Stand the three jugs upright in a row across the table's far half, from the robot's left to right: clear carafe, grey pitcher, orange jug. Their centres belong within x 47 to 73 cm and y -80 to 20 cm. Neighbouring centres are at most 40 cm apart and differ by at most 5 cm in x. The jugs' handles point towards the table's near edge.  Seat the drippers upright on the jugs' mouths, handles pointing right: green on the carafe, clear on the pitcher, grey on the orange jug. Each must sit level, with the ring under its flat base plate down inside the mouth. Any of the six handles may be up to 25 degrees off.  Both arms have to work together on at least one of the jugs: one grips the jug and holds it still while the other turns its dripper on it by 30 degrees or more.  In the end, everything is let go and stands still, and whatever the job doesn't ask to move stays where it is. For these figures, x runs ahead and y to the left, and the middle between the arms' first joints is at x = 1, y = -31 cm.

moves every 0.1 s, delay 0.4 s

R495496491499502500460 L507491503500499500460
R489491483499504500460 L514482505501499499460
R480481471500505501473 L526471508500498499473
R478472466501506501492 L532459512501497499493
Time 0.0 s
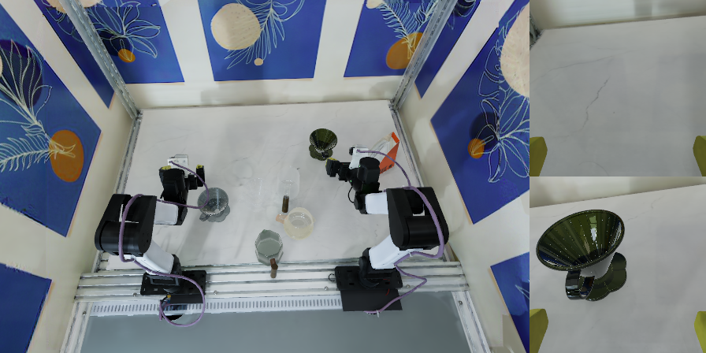C559 R563719398484541590598517510093 L418720393489537592599510508093

R475471456500502500500 L541453511499495499500
R474478448497497499500 L544457507496494499500
R471484439495492497500 L549470499491492500500
R468489436494488496500 L551481492487491502500
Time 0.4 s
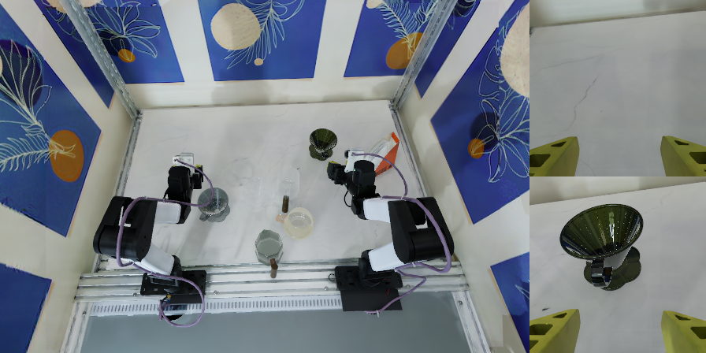C559 R557715392482541590598517511049 L425717393491539591599510505049

R467490434493486495500 L553486484486490502500
R468491435493485494500 L553489480485490503500
R471492437493485493500 L550494474485489503500
R473486441495485494500 L548494472486489503500
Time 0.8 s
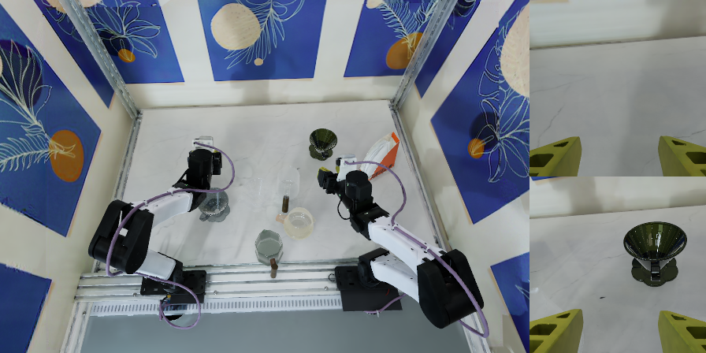C559 R546703378475535590596518520047 L442704398494540592600508503048

R477486445496487494500 L546495469487489503500
R480489449497489494500 L544496468487489503500
R481492451498491493500 L542501465485491503500
R481495453498492493500 L541504462483492503500
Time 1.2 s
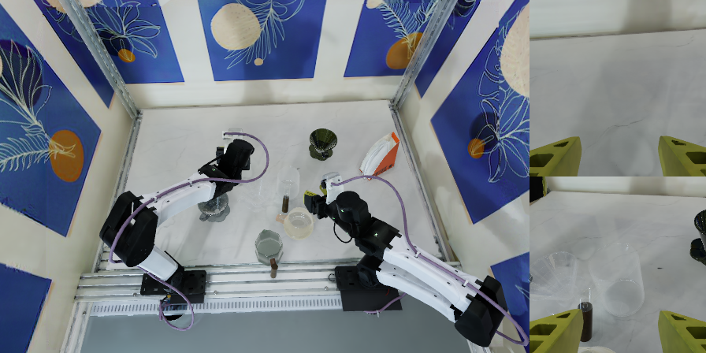C559 R530698356453539580588516544047 L467696394495549587600506502048

R483499452499493493500 L535509459481492504500
R485501452499494495500 L532511457480492506500
R493512455500496495500 L523518453478493507500
R500521461500499496500 L516523450476493509500
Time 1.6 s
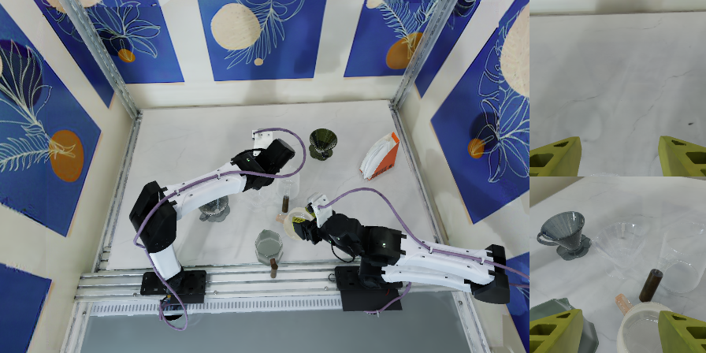C559 R518695334437545564575513565047 L490692386495559580600503504048

R503524468500501497500 L506526451476493510500
R504525472500502498500 L502527454477494511500
R504523482501504499500 L495526462481495511500
R504519489501505500500 L492523469485496510500
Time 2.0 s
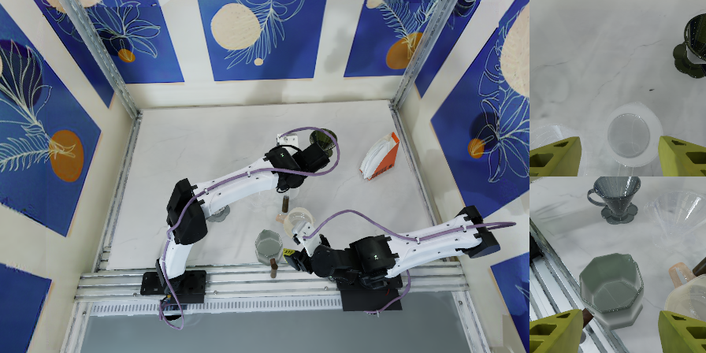C559 R510701311431554548560507579047 L510692374495573568600500507048

R504510500501506502500 L488516479490496509500
R502500505501506504500 L488510487493497508500
R501496507502505504500 L489505491496498507500
R501495506503504504500 L490504493497499507500
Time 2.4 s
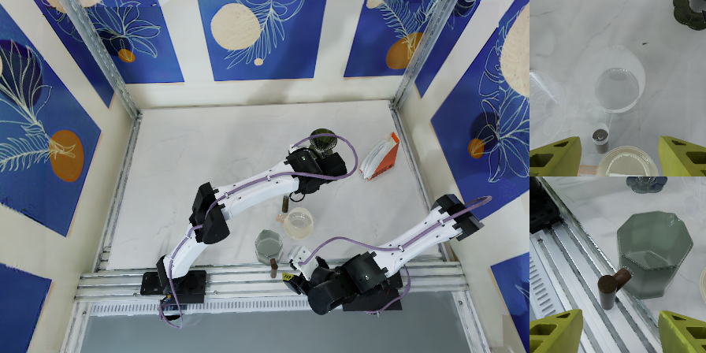C559 R509710299432560542556505583047 L517698363492584553599504509048

R501496506503504503500 L490505494498499507500
R501496506504503503500 L491504495498500506500
R501496506504503503500 L491505495498500506500
R501496506504503503500 L491505495498500506500
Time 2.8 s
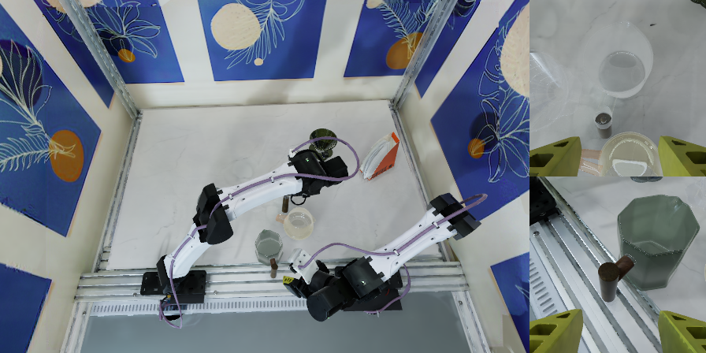C559 R510712298433561543558506582047 L516700360489587548599506511048

R501496506504503503500 L491505495498500507500
R501496506504503502500 L491505495498500507500
R501496506503503502500 L491504495499500507500
R501497506503503502500 L491504495498500507500
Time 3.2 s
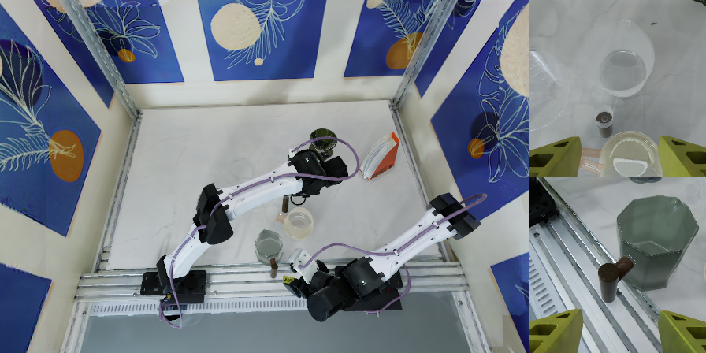C559 R510712298433560543558506581047 L516700360489587548599506511048

R501496506503503502500 L491505495498500507500
R501496506503503502500 L491505495498500507500
R501496506503503502500 L491505495499500506500
R501496506503503502500 L491505495499500506500
R501496506503503502500 L491505495499500507500
R501497506503502502500 L491504496499500506500
R501498504503502502500 L492504496499500506500
R501499503 L492504496499500506500
R501499502 L491504496499500506500
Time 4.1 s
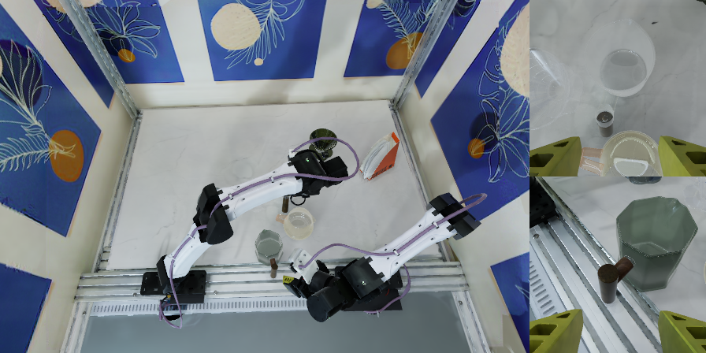C559 R510712298433560544559506581047 L516701360489587548599507511048

L492504496499500506500
L492504496499500506500
L492504496499500506500
L492504496499500506500
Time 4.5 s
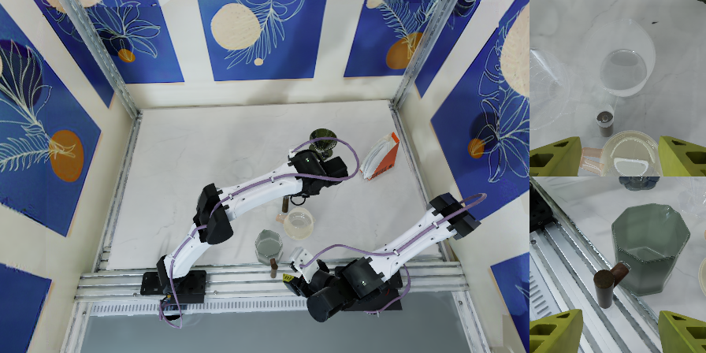C559 R510711299433558546560506580047 L516701360489587548599507511048

L484511497500500506500
L477519499501500507500
L477525502501500505500
L486514509504500498500
L496502513507500493500
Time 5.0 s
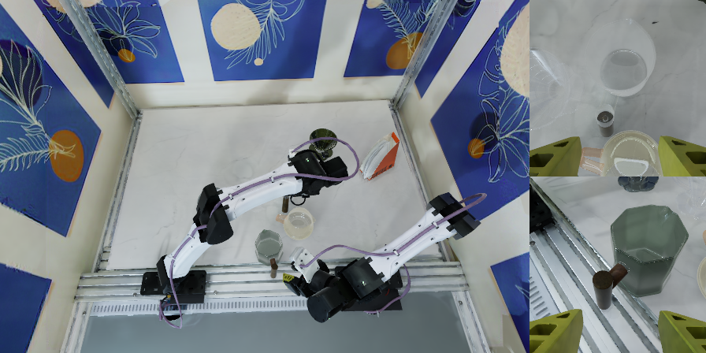C559 R510711299433557547560506580047 L516701360489587548599507511048

L500498514507500493500
L500498514506500494500
L499499514505500496500
R491513498499499498500 L497501512505500497500
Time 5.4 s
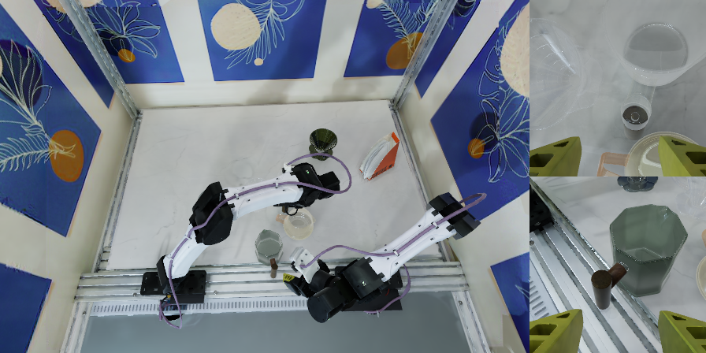C559 R510711299433557547560505580047 L508715356478588543598519511048

R482526497499499497500 L497502512505501497500
R477533497499499497500 L495504511504501498500
R476533497498498497500 L496503511504501499500
R478523495496496501500 L497496511504500498460
